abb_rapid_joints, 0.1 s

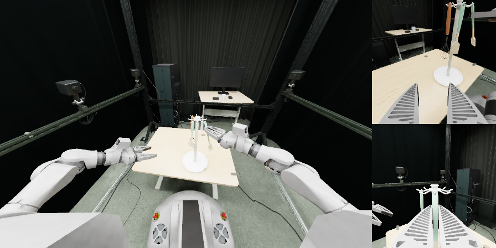R joints -95 -42 6 -126 39 -9 25, 378 -97 376, 72 70 -5, 70 -72 1, 12. L joints 95 43 -21 -113 -24 23 -55, 335 240 233, 57 -68 -47, -77 -64 0, 71. Base. Camera -120 24 732, 84 0 -54, 0 -100 -1
T_ROB_R: MoveAbsJ [-94.5,-41.9,5.6,-126.3,39.1,-9.2,24.6], vmax, fine, tool0;
T_ROB_R: g_MoveTo 11.8;
T_ROB_L: MoveAbsJ [95.3,42.8,-21.3,-112.8,-24.4,23.2,-54.7], vmax, fine, tool0;
T_ROB_L: g_MoveTo 71.1;
Set_base [0.0,0.0,0.0];

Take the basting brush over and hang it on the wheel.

T_ROB_R: MoveAbsJ [-94.0,-41.9,5.2,-126.0,39.0,-9.2,24.5], vmax, fine, tool0;
T_ROB_R: g_MoveTo 0.0;
T_ROB_L: g_MoveTo 71.7;
